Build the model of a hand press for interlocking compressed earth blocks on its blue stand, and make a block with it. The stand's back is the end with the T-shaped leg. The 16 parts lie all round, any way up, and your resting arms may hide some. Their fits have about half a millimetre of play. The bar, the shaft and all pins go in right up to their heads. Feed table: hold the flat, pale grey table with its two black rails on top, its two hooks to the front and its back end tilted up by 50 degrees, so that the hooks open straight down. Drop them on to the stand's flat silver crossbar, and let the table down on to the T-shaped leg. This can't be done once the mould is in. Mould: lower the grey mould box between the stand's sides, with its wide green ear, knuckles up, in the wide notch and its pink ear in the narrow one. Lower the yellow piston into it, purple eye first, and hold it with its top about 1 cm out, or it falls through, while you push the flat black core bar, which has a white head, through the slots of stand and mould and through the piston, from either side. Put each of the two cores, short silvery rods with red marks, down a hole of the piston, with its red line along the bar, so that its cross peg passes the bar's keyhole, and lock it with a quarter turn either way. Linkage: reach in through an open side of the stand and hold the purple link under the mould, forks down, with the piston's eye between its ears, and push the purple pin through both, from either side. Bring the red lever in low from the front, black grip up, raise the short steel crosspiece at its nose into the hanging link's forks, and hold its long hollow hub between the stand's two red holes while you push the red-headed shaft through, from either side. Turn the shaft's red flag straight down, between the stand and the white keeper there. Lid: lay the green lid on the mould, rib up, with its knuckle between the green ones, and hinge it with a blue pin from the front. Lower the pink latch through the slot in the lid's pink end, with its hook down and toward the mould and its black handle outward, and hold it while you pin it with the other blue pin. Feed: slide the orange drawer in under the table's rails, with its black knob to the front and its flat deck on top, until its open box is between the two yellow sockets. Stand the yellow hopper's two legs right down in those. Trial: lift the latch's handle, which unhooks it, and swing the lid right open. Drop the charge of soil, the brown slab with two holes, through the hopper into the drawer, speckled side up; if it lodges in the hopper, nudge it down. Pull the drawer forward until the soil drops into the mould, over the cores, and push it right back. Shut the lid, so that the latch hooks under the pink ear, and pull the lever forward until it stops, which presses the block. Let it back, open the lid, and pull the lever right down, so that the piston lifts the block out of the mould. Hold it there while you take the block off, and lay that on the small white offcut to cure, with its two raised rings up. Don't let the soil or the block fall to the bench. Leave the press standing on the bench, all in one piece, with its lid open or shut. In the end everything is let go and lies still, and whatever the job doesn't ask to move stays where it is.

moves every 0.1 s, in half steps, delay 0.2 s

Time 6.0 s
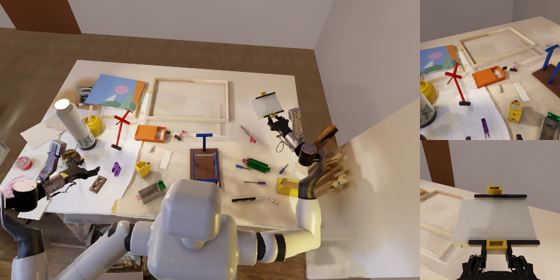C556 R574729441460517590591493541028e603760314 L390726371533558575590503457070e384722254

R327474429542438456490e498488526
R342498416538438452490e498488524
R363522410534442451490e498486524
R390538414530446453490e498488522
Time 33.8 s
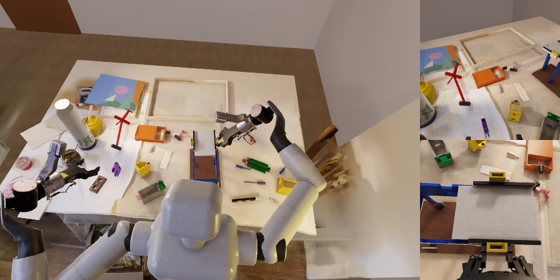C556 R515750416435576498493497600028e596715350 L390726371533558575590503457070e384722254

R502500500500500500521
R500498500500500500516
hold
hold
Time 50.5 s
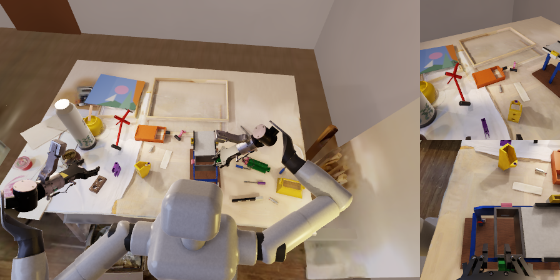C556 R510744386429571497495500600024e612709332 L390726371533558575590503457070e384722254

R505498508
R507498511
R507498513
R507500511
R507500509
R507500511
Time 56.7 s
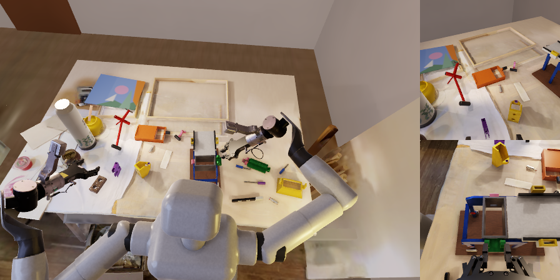C556 R519738393429571497496500600024e612702331 L390726371533558575590503458070e384723254

L549514536501516484500e473524539
L564516544500520482500e469528551
L581518549500526480500e464528564
L597518549498530480500e461526576
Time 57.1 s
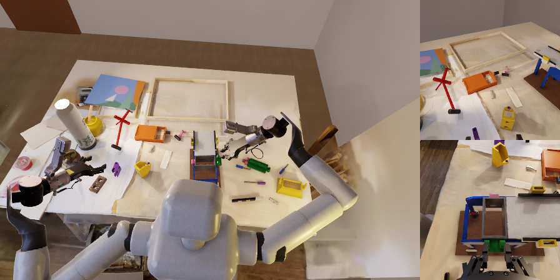C556 R519738393429571497496500600024e612702331 L395727375541555572588498452070e381725258

L609518548497532484500e462520588
L618516543493534489500e463510596
L622516537491536493500e465498604
L621520529490534497500e469484605
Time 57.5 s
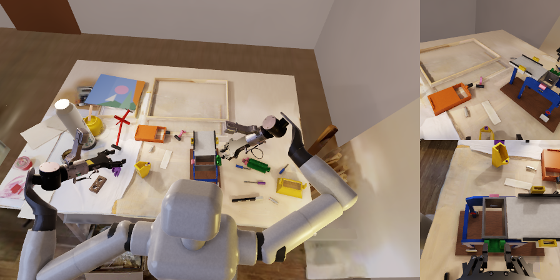C556 R519738393429571497496500600024e612702331 L417732386563550560574485434070e373730275

L614524520486532505500e475470601
L601530509485530511500e481456598
L585534502486526517500e488444589
L564542500486520523500e495434577
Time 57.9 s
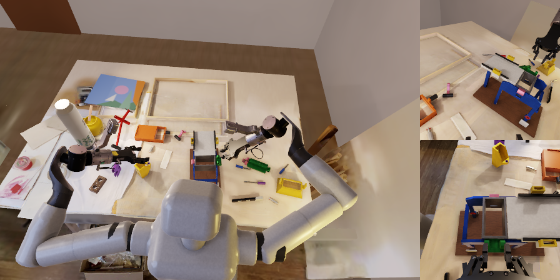C556 R519738393429571497496500600024e612702331 L440737391575554539557479421070e367726294

L542544498486516527500e500426566
L522546496485510530500e505424554
L502546498487506529500e510422539
L482536502491500529500e512420525
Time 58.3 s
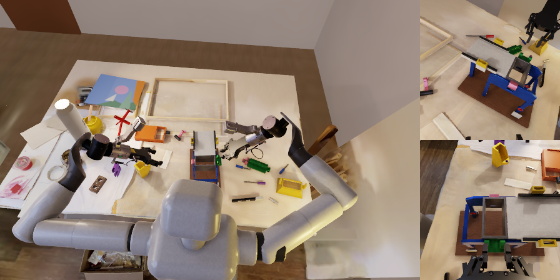C556 R519738393429571497496500600024e612702331 L451743391570566525550479416070e366715308

L468526507495496529500e513426513
L464522505494494525500e515438507
L466518505496494520500e512450503
L470512505497494516500e510464499
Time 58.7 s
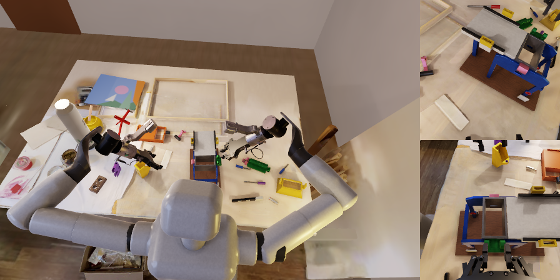C556 R519738393429571497496500600024e612702331 L448752391555582518553482417070e369700314

L480506502499496510500e506478499
L490502501e502492500
hold
hold
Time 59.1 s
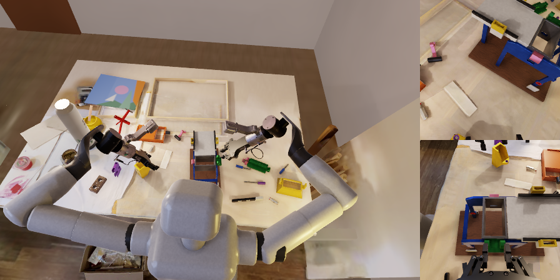C556 R519738393429571497496500600024e612702331 L444755391546587518557486419070e370693314

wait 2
L488506501498498504500e502490500
L458524500495492516500e509472493
L417538497495484531500e514452483
L389538492493478537500e520442472
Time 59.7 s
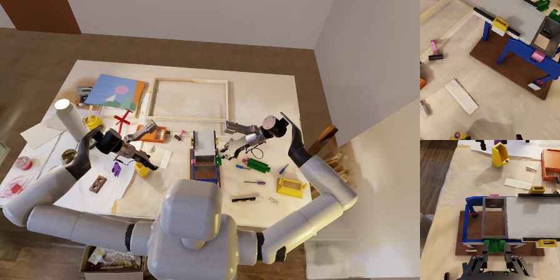C556 R519738393429571497496500600024e612702331 L442756391543588518559487420070e371691313

L386528484495476533500e519448466
L416516486496482522500e514464473
L463506491499492510500e507484487
L492500499
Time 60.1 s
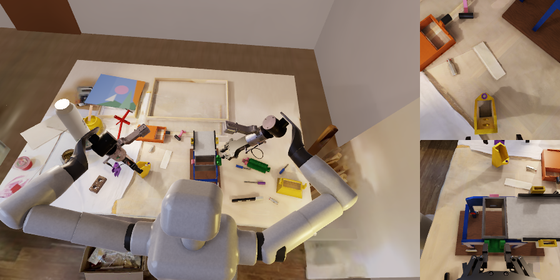C556 R519738393429571497496500600024e612702331 L422763390520596519571499430070e374682309

hold
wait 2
L502508500500500498492
L504514502500500498492
L504524504498500500494
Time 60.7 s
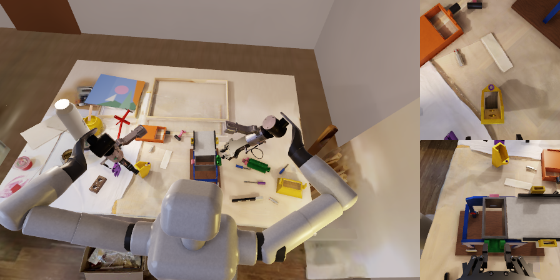C556 R519738393429571497496500600024e612702331 L419763389517597519573501431070e375681308

L507528505
L509530505e491524515
L507530505e489526513
L507530505
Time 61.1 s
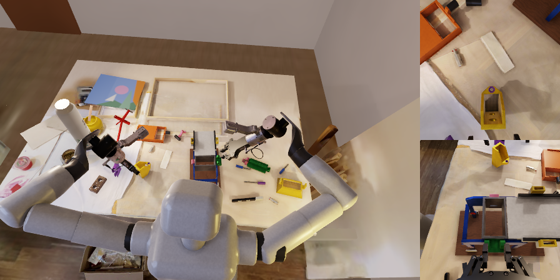C556 R519738393429571497496500600024e612702331 L419767390517597519572501431063e374682310

L507528505
L507526505
L504526504
L504520504500500498490
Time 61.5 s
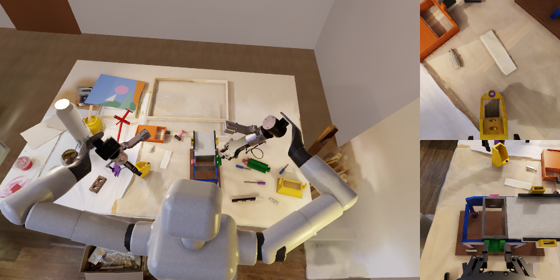C556 R519738393429571497496500600024e612702331 L421773391517597518572501431063e373685313

L504514502500500498490
L502506502502500500492
hold
L502500500500500498477
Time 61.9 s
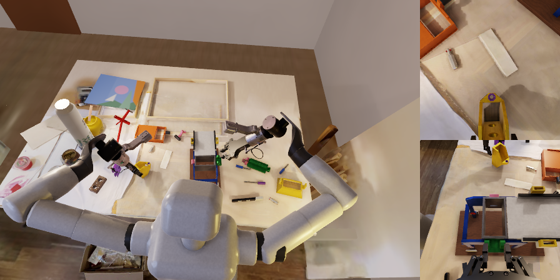C556 R519738393429571497496500600024e612702331 L421776392517597519572500431054e373686315

L500500500500500498478
L500500500500500500485
L500500502500500500489
L500500502500500500489
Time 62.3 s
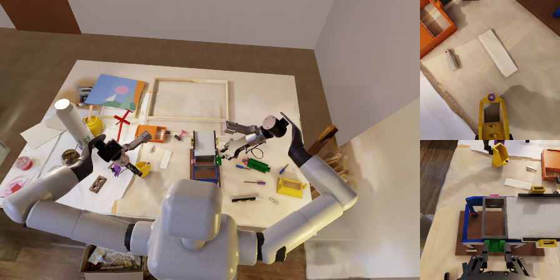C556 R519738393429571497496500600024e612702331 L421776392518597519572500431042e373687315

L498500500500500500489
L498498500
L500494500
L500480502
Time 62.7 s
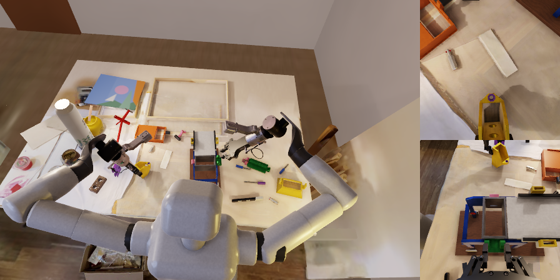C556 R519738393429571497496500600024e612702331 L421776392518597519572500431042e373687315

L500470502
L498450504
L498434504
L497426506
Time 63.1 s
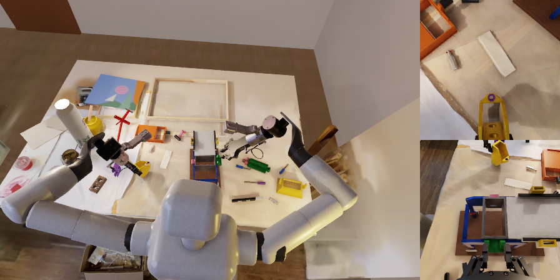C556 R519738393429571497496500600024e612702331 L422772391518597518572499431042e373685314

L497428506
L497446506
L499462506
L498482504
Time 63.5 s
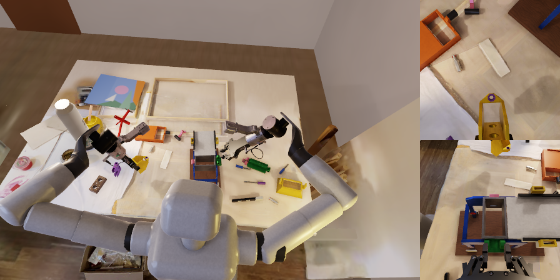C556 R519738393429571497496500600024e612702331 L422760391518597518572499431042e375680311

L498492504
L498496504
L498496504
L498496502
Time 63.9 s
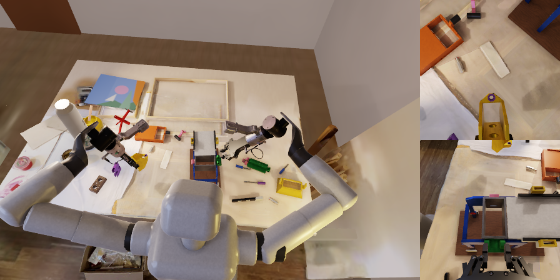C556 R519738393429571497496500600024e612702331 L421757391518597518572500431042e376679310

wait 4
R508500497498500504508
R513500493499502508508
R533506485498506518505
R544512478496508526500
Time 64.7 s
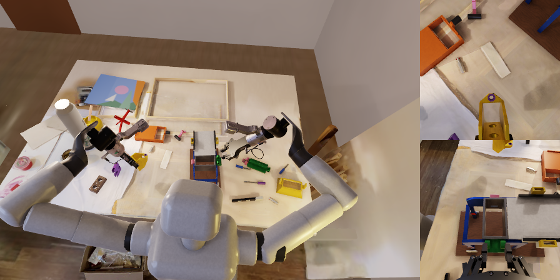C556 R519738392428569497496500600028e613703329 L421756392518597519572500431042e376679310

R558524475496514526500
R564530470498516524500
R548524476497512516500
R546530476497512510500
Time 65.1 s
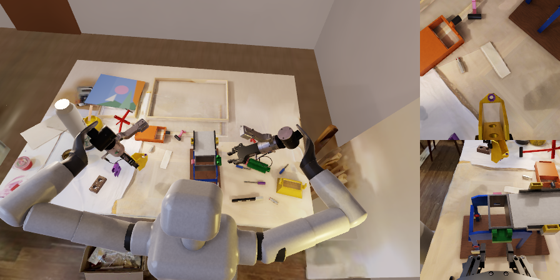C556 R528740388417556501502500600031e619708317 L421756392518597519572500431042e376679310

R550534473499514508500
R556538473499516508500
R554538471500512502500
R556542471500512496500
